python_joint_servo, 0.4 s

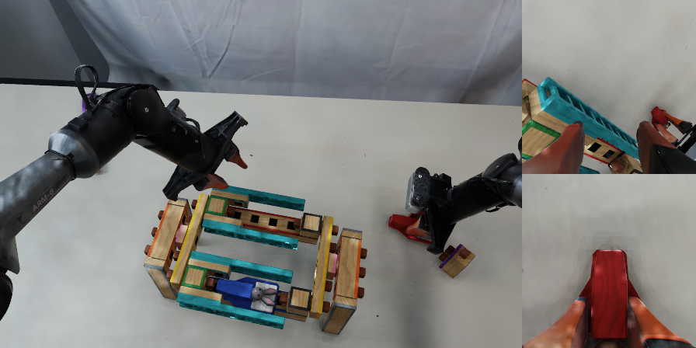R joints -12 120 -68 32 49 -109, 376 -295 25, 10 36 -93, 96 -28 -1, 21. L joints -14 103 -82 -29 55 -47, 364 59 202, 21 -48 -85, 55 -66 51, 35. Camera -7 -9 758, 55 3 -83, 5 -100 0
right.servo_j([-0.216, 2.091, -1.191, 0.552, 0.854, -1.898])
right.gripper.move(0.021)
left.servo_j([-0.247, 1.805, -1.439, -0.501, 0.956, -0.822])
left.gripper.move(0.035)

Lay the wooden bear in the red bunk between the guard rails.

right.servo_j([-0.079, 1.912, -1.344, 0.439, 1.047, -1.607])
right.gripper.move(0.000)
left.servo_j([-0.207, 1.578, -1.254, -0.364, 0.923, -0.607])
